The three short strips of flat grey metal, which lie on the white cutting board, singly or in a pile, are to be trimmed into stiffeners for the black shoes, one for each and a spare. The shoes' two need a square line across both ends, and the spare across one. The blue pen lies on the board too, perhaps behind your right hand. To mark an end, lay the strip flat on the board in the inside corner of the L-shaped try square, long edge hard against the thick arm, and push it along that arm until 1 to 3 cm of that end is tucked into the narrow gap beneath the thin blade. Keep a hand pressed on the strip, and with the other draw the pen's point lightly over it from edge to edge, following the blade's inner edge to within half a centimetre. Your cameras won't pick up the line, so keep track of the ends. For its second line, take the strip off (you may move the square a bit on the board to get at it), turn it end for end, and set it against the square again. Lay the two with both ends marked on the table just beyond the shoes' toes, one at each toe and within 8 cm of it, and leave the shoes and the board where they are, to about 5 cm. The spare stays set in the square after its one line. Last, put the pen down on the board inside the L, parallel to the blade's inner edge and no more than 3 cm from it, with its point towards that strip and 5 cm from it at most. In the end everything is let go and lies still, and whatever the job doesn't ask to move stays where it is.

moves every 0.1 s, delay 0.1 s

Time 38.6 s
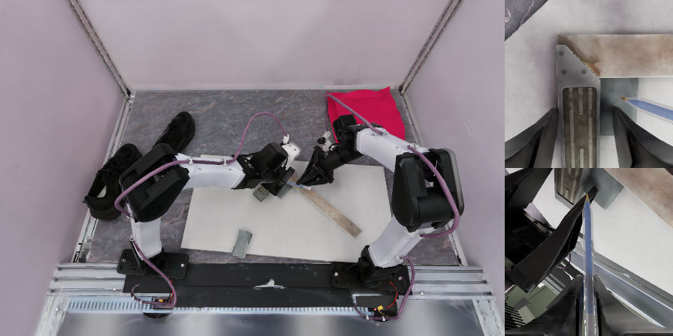C560 R529691343430571494568564464009 L514709355545577544571498430050

R498511504 L496504498
R499510503 L496504498
R499507501 L496503498
R500505499 L496503498
R500503498 L496503498
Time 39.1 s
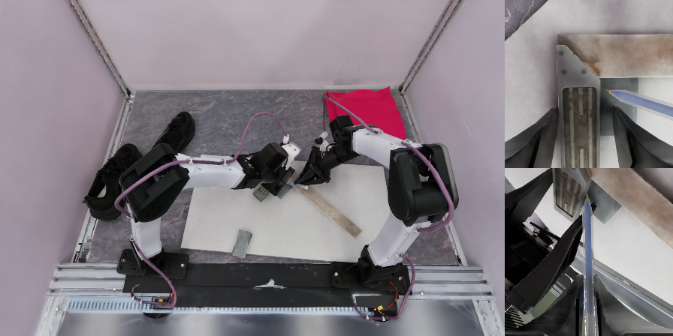C560 R528694345430571494568564464009 L514709355545577544571498430050

R500503497 L496503498
R500503497 L496503498
R500503496 L496503498
R500503496 L496504498
R500503496 L496503498
R501503496 L496503498
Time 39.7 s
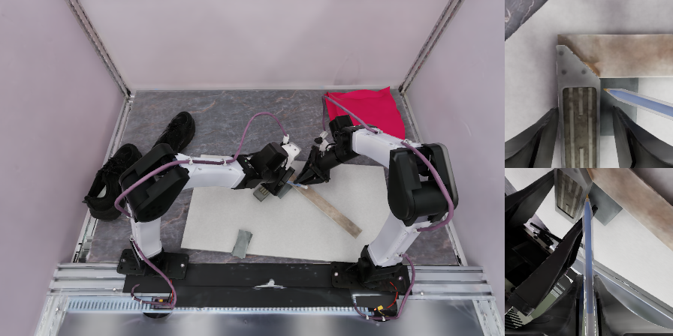C560 R528695345430571495568564464009 L514709355545577544571498430050

R501502496 L496503498
R501501498 L496503498
L496503498
L496503498
L496503498
R500500500 L497504498
R500501501501500500493 L497504499499500502500
R501501502 L498504499
R501502503502500499493 L499504499499500501500
R501502504503500499493 L498504499
R501503506504500499493 L499504499
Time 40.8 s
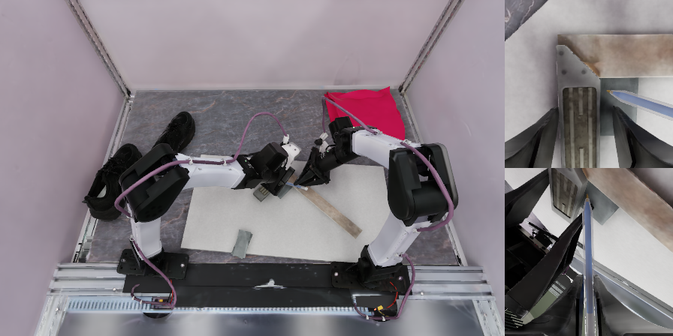C560 R528695344430571494568564464009 L514709355545577544571498430050

R500503506504500499493 L499504499
R500503505504500498493 L499504499
R499504504504499498493 L499504499
R499504503504499498493 L498504499
R499503503504499498493 L498504499
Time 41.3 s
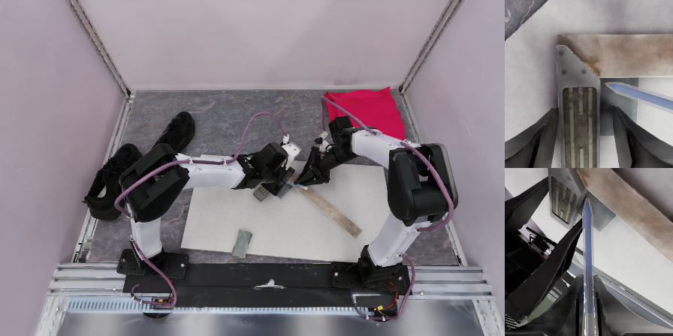C560 R528697345432573497569563466009 L514709355545577544571498430050

R499503503504499497493 L499504499
R499502504504499497493 L499504499
R500503505504499497493 L499504499
R501503505504499497493 L498504499
R501503505504500497493 L498504499
R502503505503500497493 L499504499
R503503504502500497493 L499504499
R504503503501501497493 L498504499
R505502502500501497493 L499504499
R507502501499502497493 L499504499
R508502500498502497493 L499504499
R510501498497503497493 L499504499
R511501497495503497493 L498504499
R512501495494504497493 L499504499
R513500495493504497493 L499504499
R514500494492504497493 L499504499
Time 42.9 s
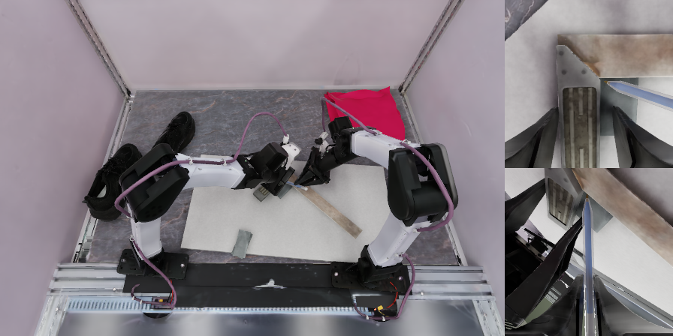C560 R529697345432573496569562464009 L514709355545577544571498430050

R514500493492504496493 L498504499
R513500493492504496493 L499504499
R513500493492504496493 L499504499
R514500492492504496493 L499504499
R514500491491504496493 L498504499
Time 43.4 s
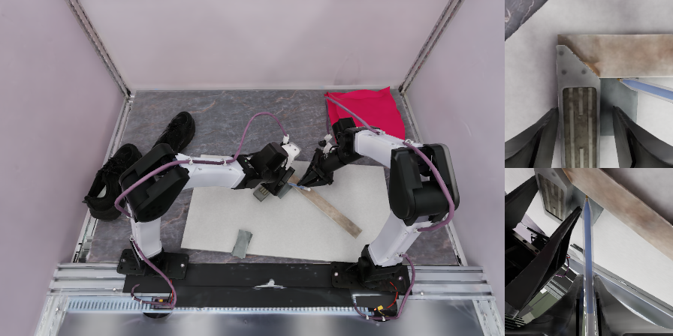C560 R531696344432573494569560460009 L514709355545577544571498430050

R514499491491504496493 L498504499
R513499491491504496493 L499504499
R512500492492503496493 L499500500500500500500
R510500492493503496493 L500497501
R509500493494502496493 L502491503501500498500
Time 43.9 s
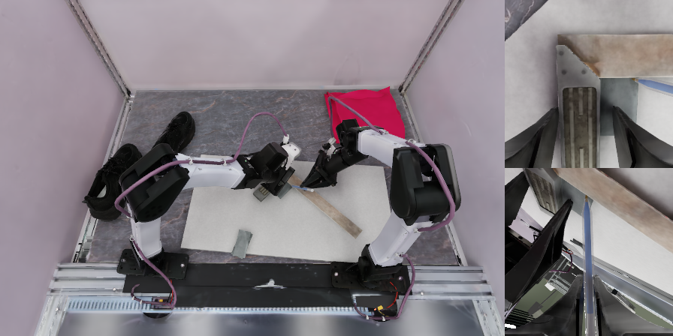C560 R533696342432573492568557454009 L514709355545577544571498430050

R508500494495502496493 L503486504502500497500
R508500494495502496493 L503486504502500497500
R508500494495502496493 L503485505502500497500
R508500494495502496493 L503485505502500497500
R507500495496501497493 L503485504502500497500
R505500497497501497493 L503485505502500497500
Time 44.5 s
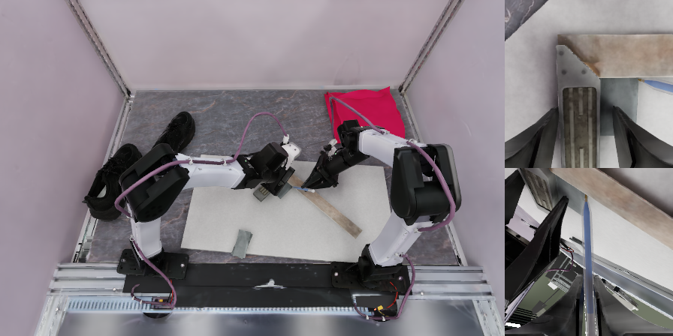C560 R535697340435575489569553451009 L514709355545577544571498430050

R501498502 L503485504502500497500
R499498504 L503485505502500497500
R499498504 L503485505502500497500
R499498504 L503485504502500497500
R499498504 L503485504502500497500
R499498504 L503486504502500497500
R499498504 L503486504502500497500
R499498504 L503486504502500497500
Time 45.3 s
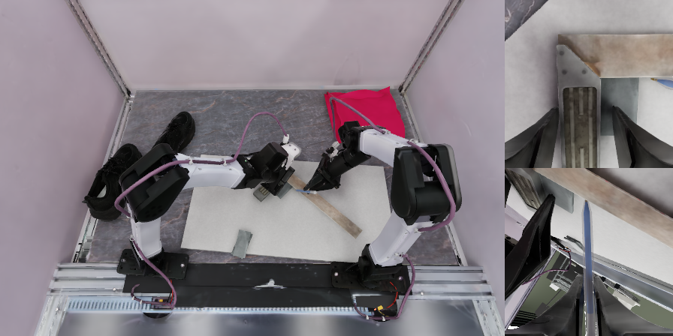C560 R536696340436575488569551449009 L514709355545578544571498430049

R498499503 L504486504502500497500
R498499503 L507487503503501496500
R499499503 L509487504503501495500
R499498502 L510488504503501495500
R499498502 L510490503503501496500
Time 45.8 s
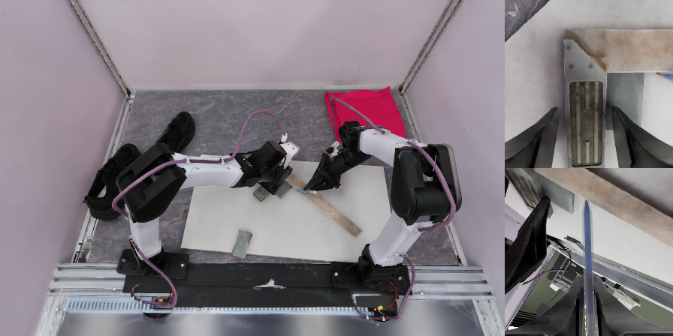C560 R536696340436575488569551449009 L513708355544578544572499430049

R499499502 L509493503502501496500
L507496501502501497500
L504499500
L502500499
hold
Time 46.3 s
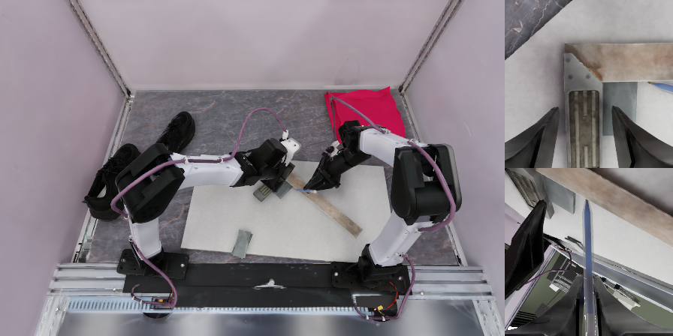C560 R536696340436576488569551449009 L515705357547575546572498430049

L499502498
L498502498
L498502498
L498503498
L498503498
L498503498
L497503499
L498503498
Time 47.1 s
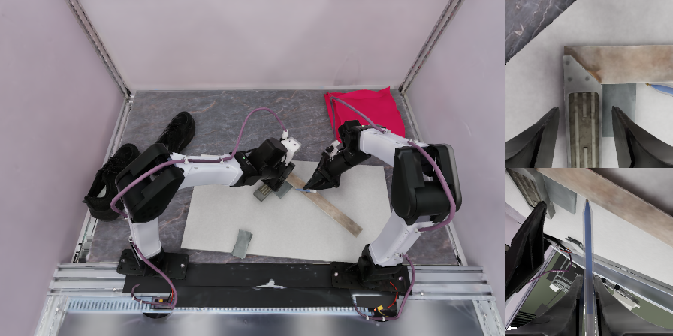C560 R536696340435575489569552450009 L515705357548575547572498430049

R498499497 L498500499500500501512
R497498495 L498497499500500500512
R496496492 L499488501501500498509
R496494489 L500480503503500496500
R499487485 L501480501503500496500
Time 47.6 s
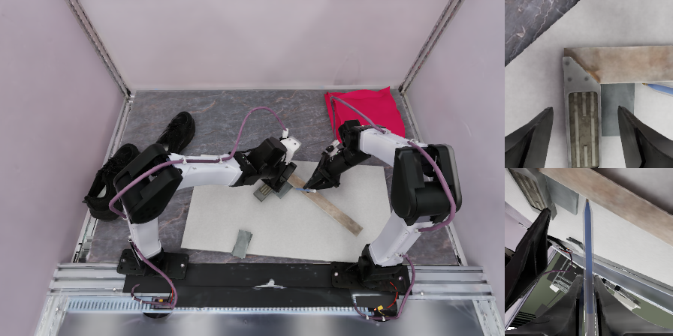C560 R535695341435575490569553450009 L516702357549573548572497430060

R502483481499499501493 L502483500502500497500
R516481473502497503493 L508494492498500501500
R529482465505495504493 L513503486495500504500
R548489455510492508493 L521506479492500507500
R559495449515489511493 L529509474491499508500
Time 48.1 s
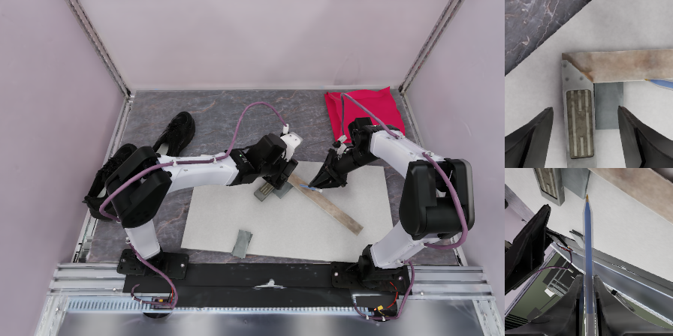C560 R540689338433574498567559456009 L518696355552571548570497429060

R552500450514487513493 L526520474489497510500
R540501454512485513493 L518529474488496513500
R517499464508485510493 L506536482489495514500
R503499471503487508493 L500537489491494513500
R494500477499491507493 L495535494493495511500
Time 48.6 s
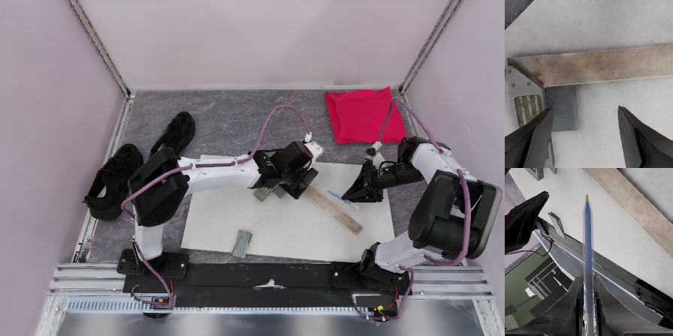C560 R560688328427568508564572475009 L528699346546579540569496428060

R493500481496494506493 L494533496494495510500
R493501483494496506493 L496526498496496507500
R493501484493497505493 L498521499497497506500
R494501486493499504493 L499516500498497505500
R496500490495500503493 L500515500498497504500
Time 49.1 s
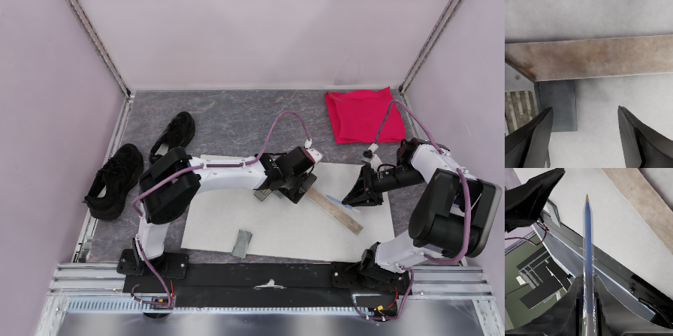C560 R559688325424565503563574478009 L527705345541583538570497429060

R498499496 L500514500498497504500
L500513500498497504500
L500513500498497504500
L500513500498497504500
L499512499498498503500
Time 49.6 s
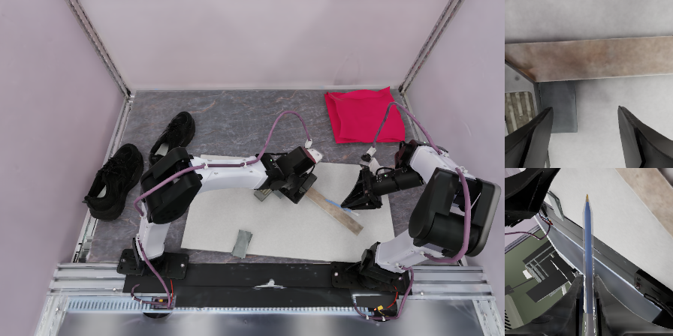C560 R558688323423564501561575476009 L527705346540584537571498430060

L498508498499498502500
L499502499
hold
hold
hold
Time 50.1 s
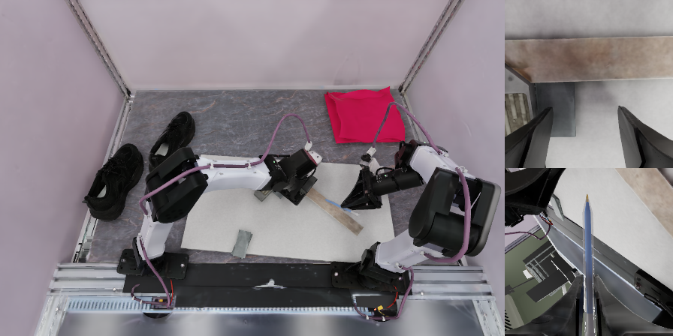C560 R558688323423564501561575475009 L527708345537585537573498431060

hold
L499500502
L497500505500499500500
L494500510500498500500
L491500515500496500500
L488500519500495500500
L485500523500493500500
L484500524500493500500
L486500521500494500500
L488500517500496500500
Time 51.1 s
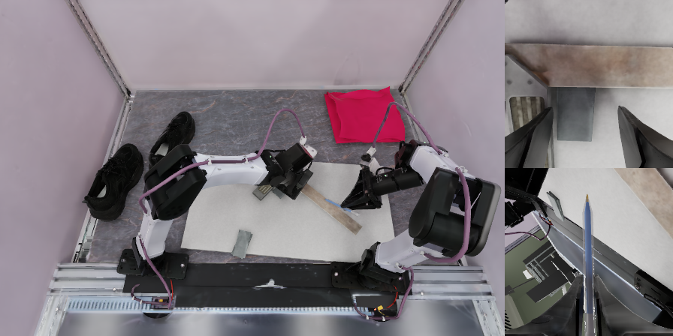C560 R558688323423564501561575475009 L524708350535585539576498435060

L489500514500496501500
L492501510
L494502506500499501500
L495504504
L496506501500500502500
L497508499499501503500
L497510498499501503500
L497510498499501503500
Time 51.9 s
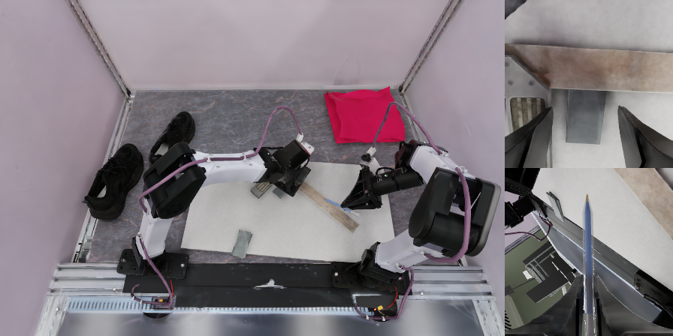C560 R558688323423564501561575475009 L522709352534585539577498437060

L497508499
L497505500
L497504500
L497504501
L497505500
L497504501
L497503501
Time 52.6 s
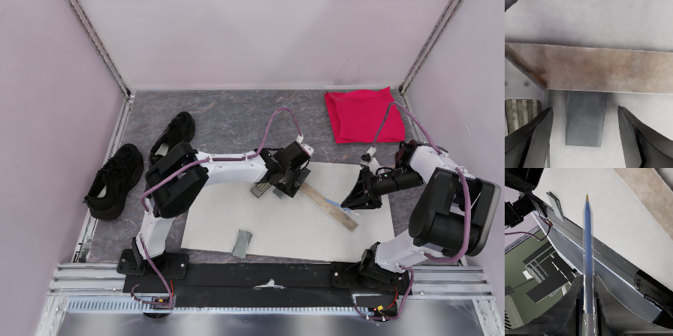C560 R558688323423564501561575475009 L522710352533586539577498437060

L498502501
L498502500
L498502500
L498502500
L498502500
L499502499
L499502499
L499502499
L498501500
L498501500
hold
L499501499500500500462
